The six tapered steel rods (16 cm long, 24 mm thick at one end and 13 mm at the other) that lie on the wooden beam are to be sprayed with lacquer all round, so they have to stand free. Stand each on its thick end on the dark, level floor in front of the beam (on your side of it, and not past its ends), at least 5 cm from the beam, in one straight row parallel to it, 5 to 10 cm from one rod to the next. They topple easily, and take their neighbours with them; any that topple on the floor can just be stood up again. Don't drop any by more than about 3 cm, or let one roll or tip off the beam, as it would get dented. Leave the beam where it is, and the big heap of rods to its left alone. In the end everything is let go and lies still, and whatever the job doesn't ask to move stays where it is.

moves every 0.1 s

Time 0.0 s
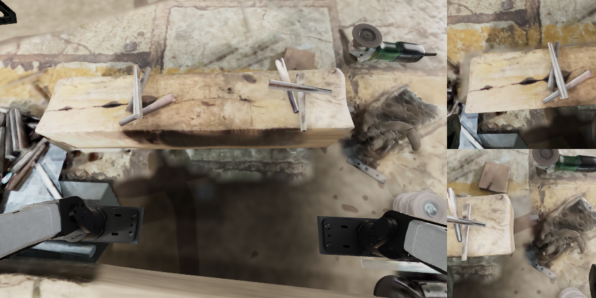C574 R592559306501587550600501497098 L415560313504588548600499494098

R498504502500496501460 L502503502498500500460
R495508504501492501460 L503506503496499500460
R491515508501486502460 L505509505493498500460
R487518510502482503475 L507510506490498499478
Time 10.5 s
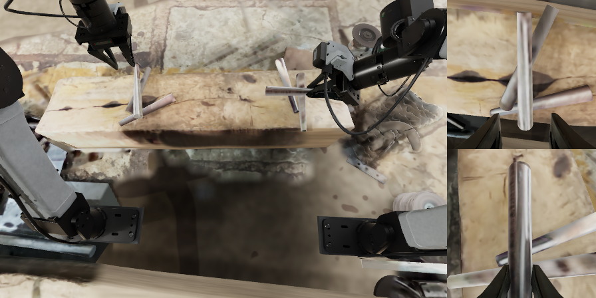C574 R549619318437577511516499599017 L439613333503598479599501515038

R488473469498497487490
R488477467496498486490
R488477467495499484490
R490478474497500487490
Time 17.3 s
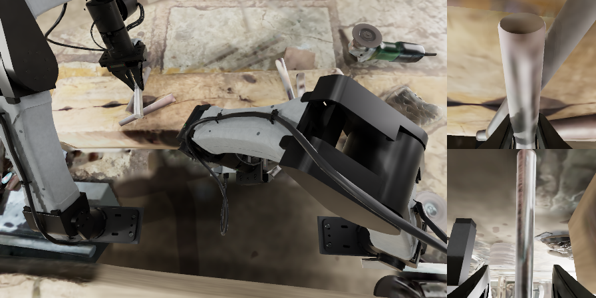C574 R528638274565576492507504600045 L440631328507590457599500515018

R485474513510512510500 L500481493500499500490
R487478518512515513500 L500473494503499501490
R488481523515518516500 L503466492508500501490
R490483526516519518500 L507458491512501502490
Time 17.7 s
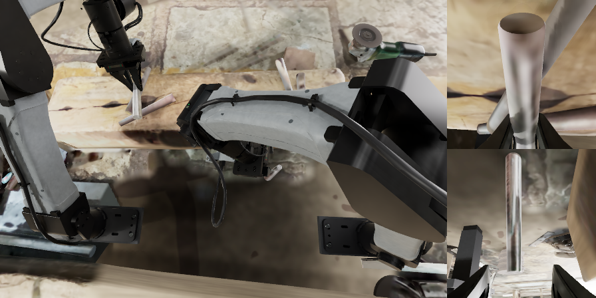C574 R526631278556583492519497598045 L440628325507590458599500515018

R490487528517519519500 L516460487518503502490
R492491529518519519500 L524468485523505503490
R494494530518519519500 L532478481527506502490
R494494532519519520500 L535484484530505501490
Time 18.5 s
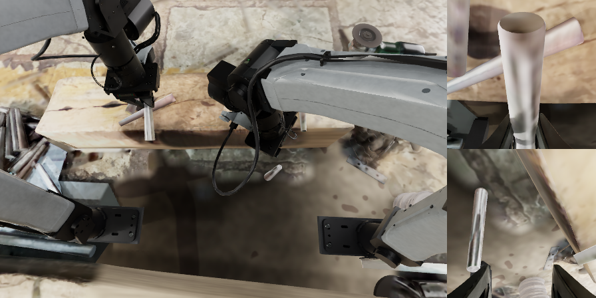C574 R530625290532595499550484585045 L454620308500600490600500503018

R493494531516514516487 L530490500527501498490
R493494534517515518487 L534492503531500497490
R493495529515513516493 L526493505527499498490
R494493533517514517500 L532493503529500497490
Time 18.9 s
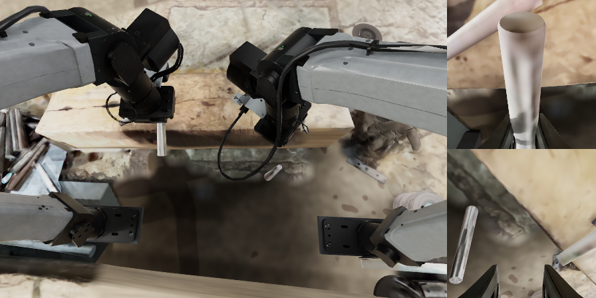C574 R533623295522597505562482576033 L462621300499600506600501497018

R493491537518515518500 L536493506532500495490
R492493532516512515500 L528493510529499495490
R494490536517514517500 L533492508530500493490
R495490539519515518500 L537493510533499491490
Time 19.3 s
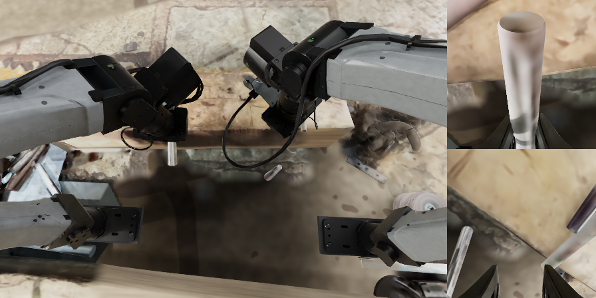C574 R535622300514598512572482567033 L468624294498597524600504493018

R499488542520518520500 L541496507538500490490
R500485547522519521500 L546496504538502488490
R498484549523519522500 L546494508540500485490
R497484549524518522500 L547492511541499482490
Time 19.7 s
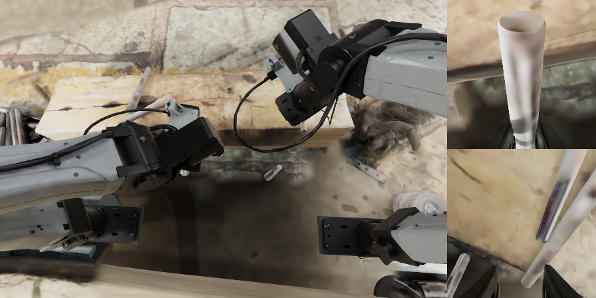C574 R541621308503597523585485550033 L476631287502588547598506483018

R497484549524518522500 L546494510541499481490
R497482549525518522500 L543496508540499481490
R496482548524517521500 L539495504540499481490
R496481547523516519500 L538492501540499480490
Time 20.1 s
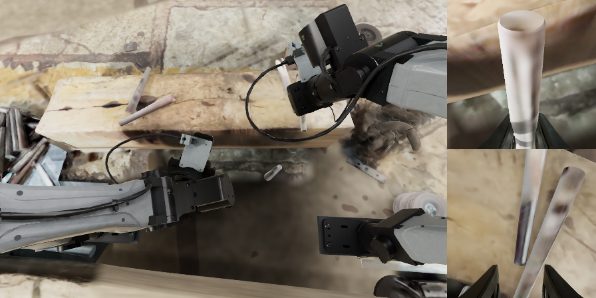C574 R545621315496593536594491534033 L482640282510573568596510475018

R494483543522513517500 L535489496539499478490
R493485540520511515500 L532487492538499476490
R491485533517507512500 L525488493533498476490
R490482530515505510500 L521489496528497476490
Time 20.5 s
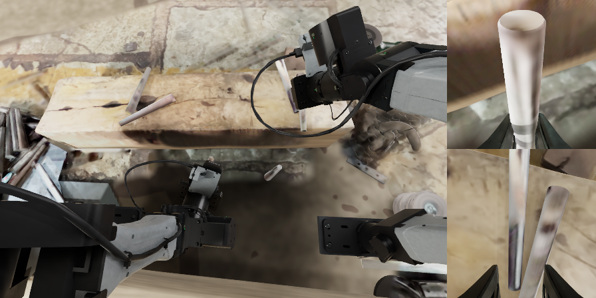C574 R545622320492590544597496525033 L487647276520553582594513469018

R490482526513504508500 L517484501521495478490
R491484523512503507500 L514484505516494480490
R492484521511503507500 L513485507513494482490
R492485521511503506500 L512488507512495484490
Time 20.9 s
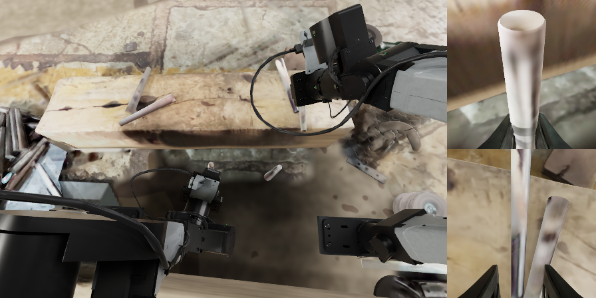C574 R544621322491588547597498524033 L488650275522545586595509471018

R493486519510502506500 L512489506511496486490
R495488516508502505500 L513488505510496486490
R496490512506501503500 L513485505510496486490
R497493507504500502500 L512485504508497488490
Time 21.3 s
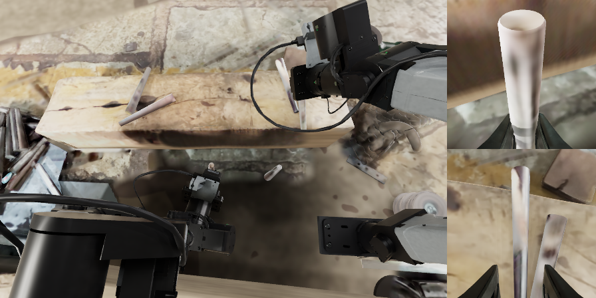C574 R543618325488585552598500522033 L488652276522543587596507472018

R497495504 L509488502506498490490
R498497502 L508491501505499492490
L507494500503499493490
L507494501503499493490
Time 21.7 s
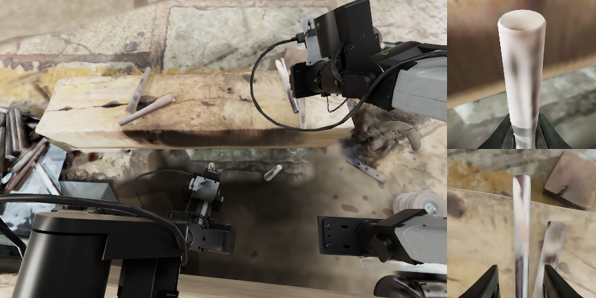C574 R543617326488584554598501522033 L489652276523543587596507472018

L507494501503499493490
L507494500503499493490
L508494500503499493490
L507494500503499493490
L507494501503499493490
L507494501503499494490
L506494500503499495490
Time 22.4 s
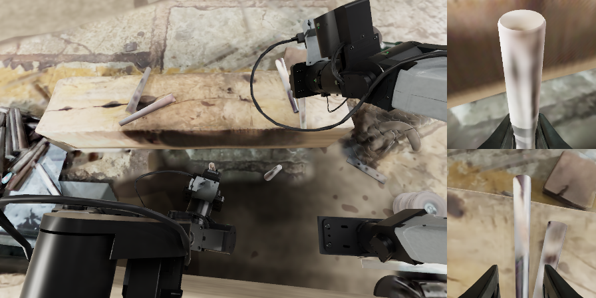C574 R543617326488584553598501522033 L489652276523542588596504472018

L504494500502500497490
L502494501502500498490
L500495502
L498495502
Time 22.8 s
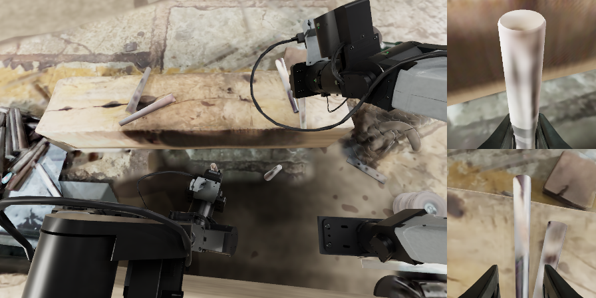C574 R543617326488584553598501522033 L491652275525541588596501472018

L497496502
L497496502
L498497501
L500497501
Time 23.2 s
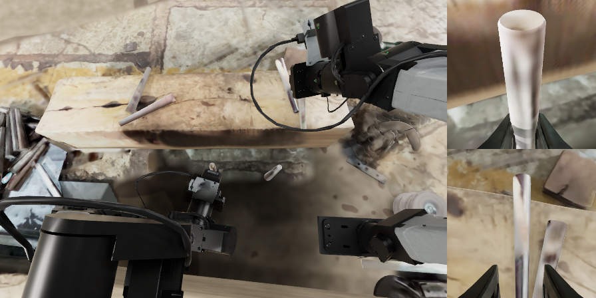C574 R543617326488584553598501522033 L490651276524540588596502473018

L501498500
L501498500
hold
hold
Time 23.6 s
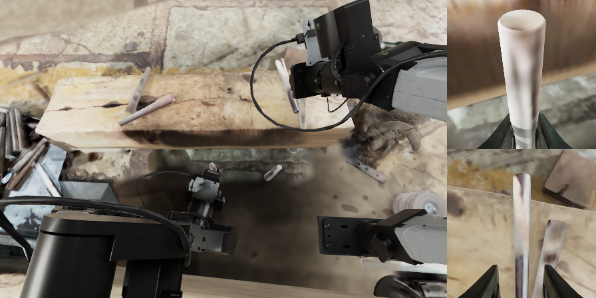C574 R543618326488584553598501522033 L490651276525540589596502472018

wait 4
L500502500
L500503500
L499505499
L499507498498501501490
L499507499498500502529
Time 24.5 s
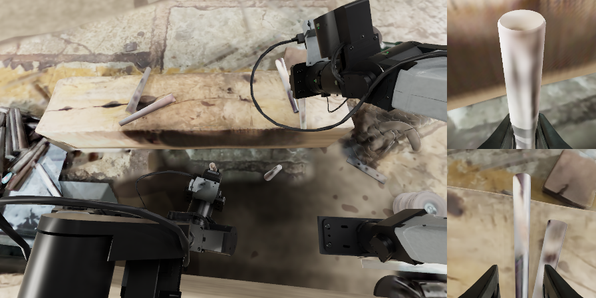C574 R543618326488584553598501522033 L490651276524540589596502472018

L499507499498500501529
L499507499498501501523
L500510497496501502500
L500511496496502502500
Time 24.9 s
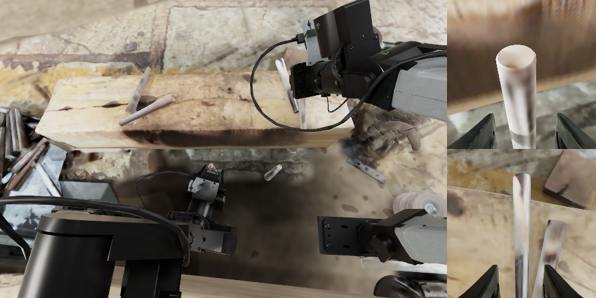C574 R543618326488584553598501522033 L490649276524537590596502474046

L499512496495502503500
L499512497495502502500
L499511497495502502500
L498509494496501502500
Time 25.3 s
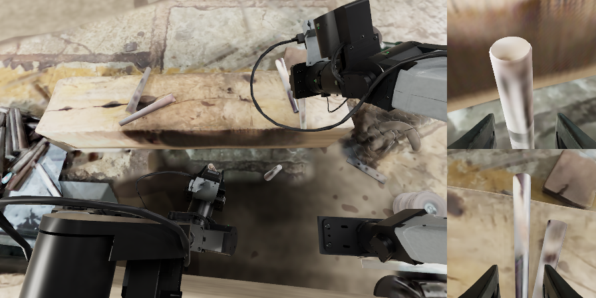C574 R543618326488584553598501522033 L490650276524538589596502473046

L497506492497501502500
L495501489
L495497486
L493492482
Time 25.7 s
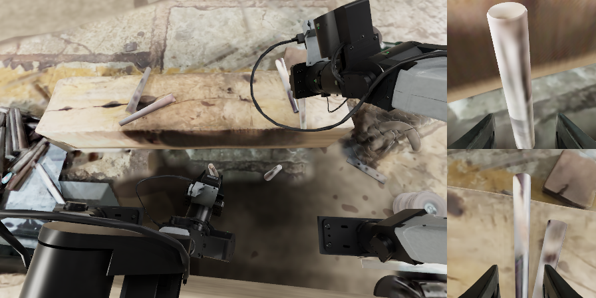C574 R543618326488584553598501522033 L490652272525541588596503471046

L493487480
L489482481499498500500
L483479483498497502500
L474472489492496506500
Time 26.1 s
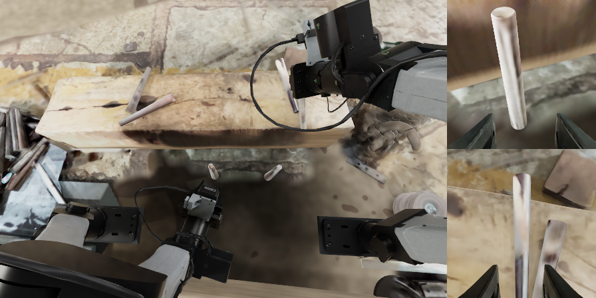C574 R543618326488584553598501522033 L489647265527543586595501470046

L467467494487497509500
L470474498488497509500
L465479504486498513500
L461483509483498517500
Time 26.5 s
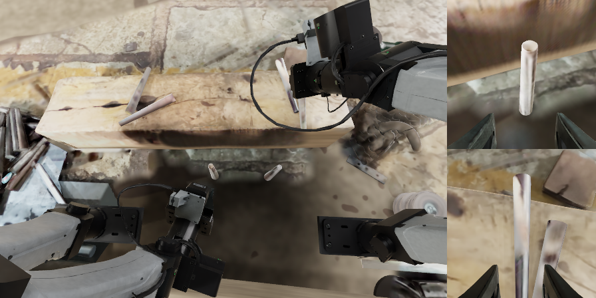C574 R543617326488584553598501522033 L483637263525556579596498471046

L459479517479497518500
L462477520477497518500
L464483524477500520500
L466487526477502521500
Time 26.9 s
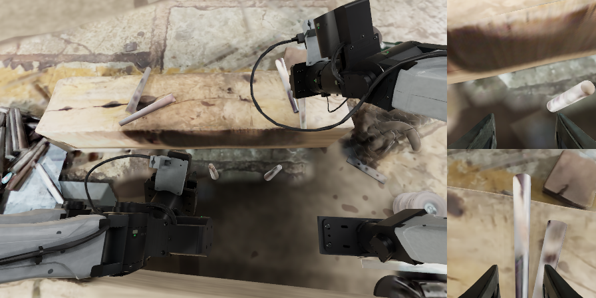C574 R543617326488584553598501522033 L473629272512574567598502481046

L478491517481504517500
L485490517481506513492
L486490520480507511492
L488489520483505508500
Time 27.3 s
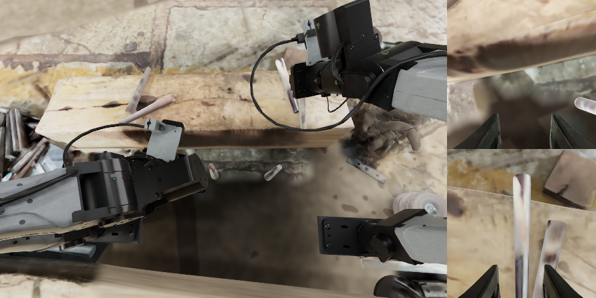C574 R543617326488584553598501522033 L466626282499585552598511483039

L490487522483506505500
L490488523482507504500
L488490525483505503500
L488491527482506502500
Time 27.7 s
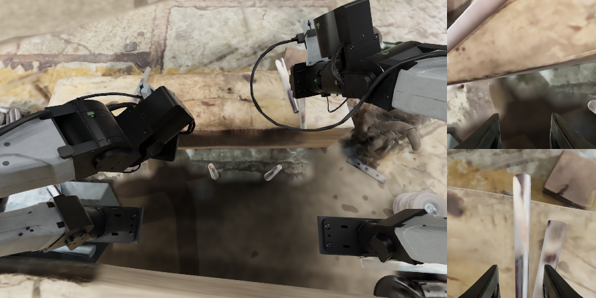C574 R543617326488584553598501522033 L461622291495592538598512483039

L488492526481507501500
L487491530480507500500
L487490531481507500500
L486490530481507499500
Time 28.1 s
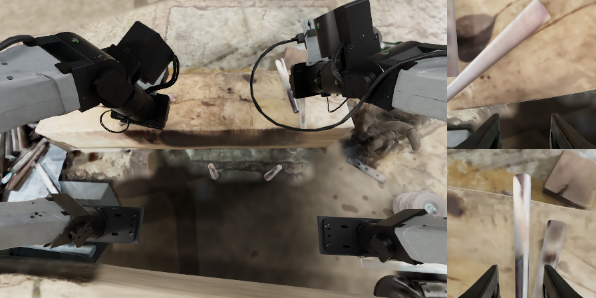C574 R543617326488584553598501522033 L456620304494598521598510481039

L485489529480506499500
R499508505 L483489528480505500500
R498515509 L483488527480505500500
R497519511 L485490519482505500500
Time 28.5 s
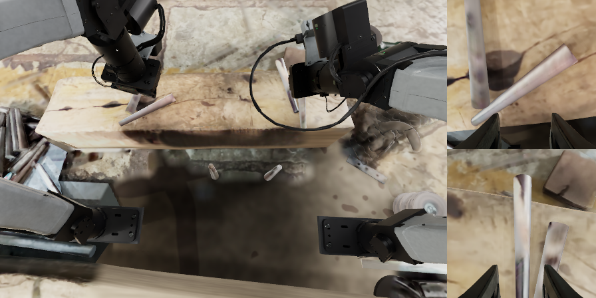C574 R543619327488584553598500522033 L451617318493600505597508479039

R496527515501501500500 L483490517481504500500
R496527518 L483491514481504500500
R497526517 L484492512483503500500
R498522515 L484494506485502500500
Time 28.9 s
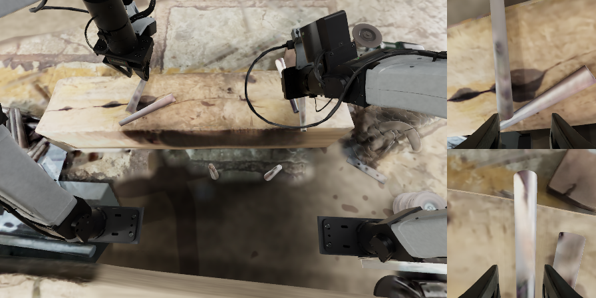C574 R541627330488584552598500522033 L446616327491599492597506476039

R499517514 L486495501486502500500
R499514513 L488495500487502499500
R499512511 L490496500489501499500
R499510510 L491498498490500498500
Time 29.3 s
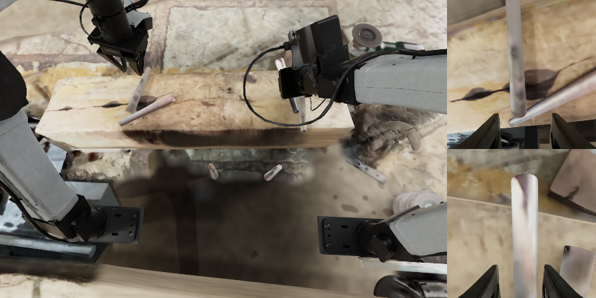C574 R541631333488584553598500521033 L442615331490598483597505474039

R499509508 L493500497491500498500
R500509507 L493502497492500497500
R501509506 L494502497493500497500
R501509505 L494502498493500497500
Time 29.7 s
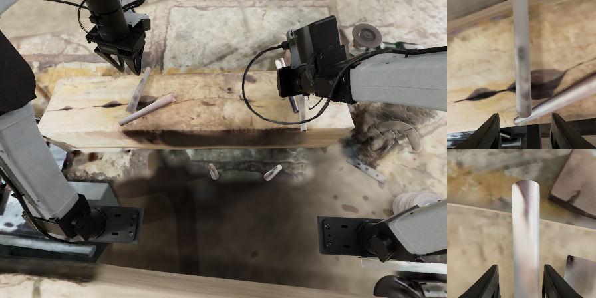C574 R540632335488583554598500521033 L440617332491597478596503474039

R501508504 L496500498495500498500
R501507503 L498499497496499498500
R501507502 L499498495496499498500
R501506502 L500497495496499498500
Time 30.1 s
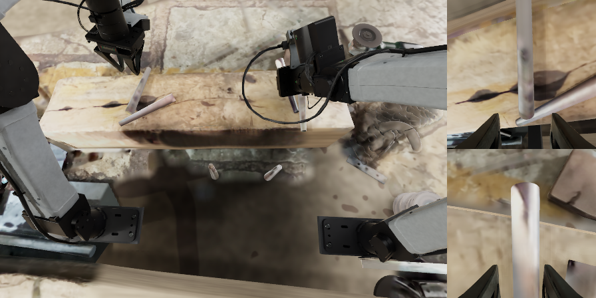C574 R540633336488583554598500521033 L440617332491597477596502474039

R501506501 L500497496497499498500
R501503500 L499498496497499498500
L499499496497499498500
L499499497
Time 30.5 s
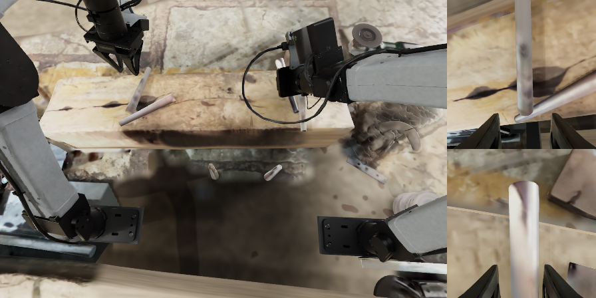C574 R540634336488583554598500521033 L439617331493596475597500474039

hold
hold
hold
hold
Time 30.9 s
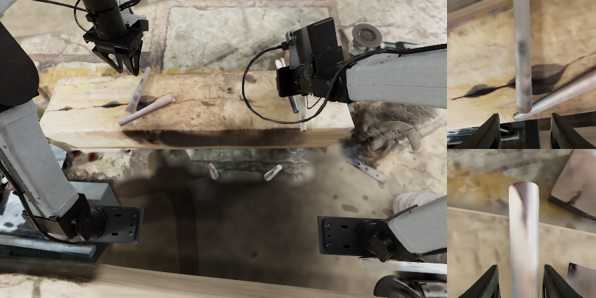C574 R540634336488583554598500521033 L439617331494596474597499475039

hold
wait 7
R500501499499500500467
R500501499499500500467
R500501499499500500481
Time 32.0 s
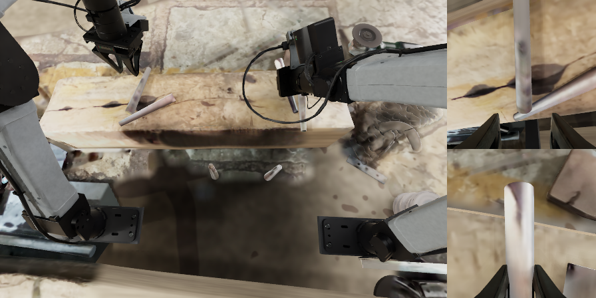C574 R541634336488583554598500521019 L439617331494596474597499475039

R500501499499500500481
R500501499499500500481
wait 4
R499497503501500501490
R497492506503500501490
R496487510506500502490
R495482514508500503490
R495474514508500503490
R495466514508500503490
R496457510506502504490
R497449506505503506490
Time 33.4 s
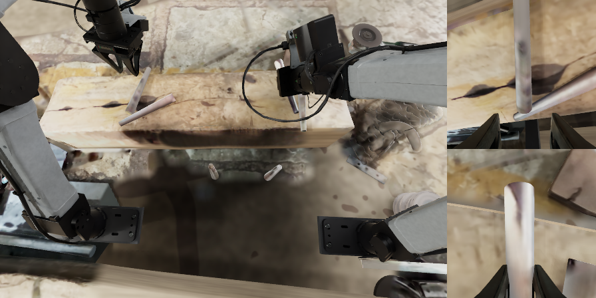C574 R541632335488585551598501521019 L439617331494596474597499475039

R499447498503506511490
R500448492502510515490
R503453484499514518490
R505459478496515519490
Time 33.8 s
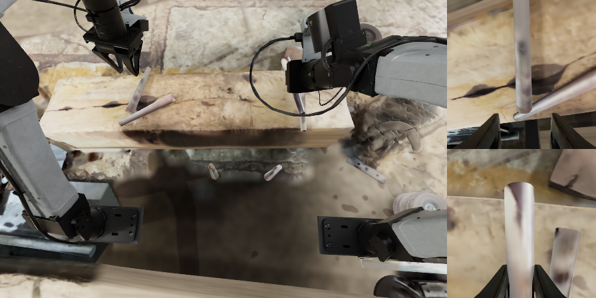C574 R542623329484587547599511512019 L439617331494596474597499475039

R507465472494517520490
R508471467492517520490
R508475463491517520490
R508475463491517520490
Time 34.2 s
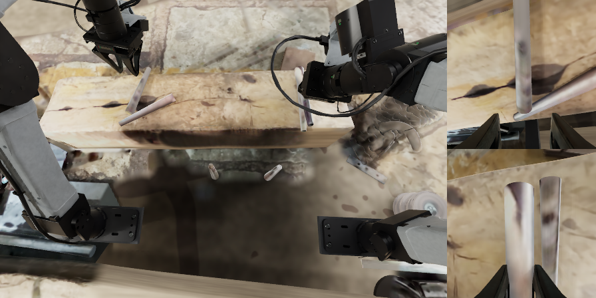C574 R547617317478589539596527493019 L439617331494596474597499475039

R508477463491517520490
R507478463490517520490
R506483462489516520490
R505486461488516520490
